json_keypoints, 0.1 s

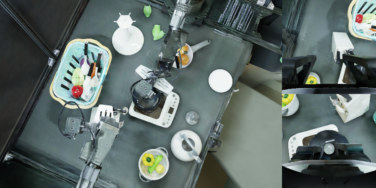R -6 5 101, 12 55 -83, 97 -23 0, 24. L 69 206 246, 26 2 -97, 30 -95 6, 55. Camera -101 236 1280, 10 -19 -98, -91 -40 -1
{"right": {"points": [-20.9, -61.0, 200.2, -27.8, 9.7, 100.9, 15.5, -0.3, 100.8]}, "left": {"points": [37.6, 202.6, 361.8, 80.2, 170.0, 248.2, 57.7, 241.1, 243.9]}}

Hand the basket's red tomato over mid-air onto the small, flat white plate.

{"right": {"points": [-37.2, -54.4, 195.2, -37.2, 14.5, 96.4, -17.5, 11.4, 96.3]}, "left": {"points": [79.4, 186.4, 368.6, 126.4, 157.6, 255.5, 96.2, 226.6, 250.6]}}
